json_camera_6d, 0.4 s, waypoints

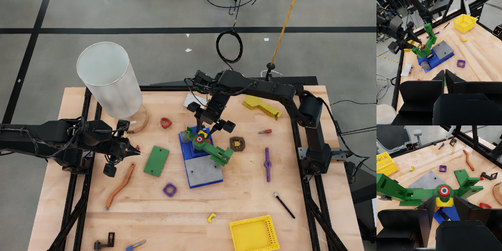R 55 29 969, -37 82 43, -85 -49 20, 35. L -171 89 871, 77 27 58, -26 96 -10, 0. Camera 1049, -1 -40 -92
{"right": {"position": [0.055, 0.029, 0.969], "rotation": [-0.370, 0.293, -0.881, -0.851, -0.487, 0.196], "gripper": 0.035}, "left": {"position": [-0.171, 0.089, 0.871], "rotation": [0.583, 0.072, -0.809, -0.259, 0.961, -0.101], "gripper": 0.000}}

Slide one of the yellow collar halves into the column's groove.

{"right": {"position": [0.055, 0.032, 0.973], "rotation": [-0.372, 0.292, -0.881, -0.851, -0.487, 0.198], "gripper": 0.000}, "left": {"position": [-0.171, 0.089, 0.871], "rotation": [0.582, 0.073, -0.810, -0.261, 0.960, -0.101], "gripper": 0.000}}
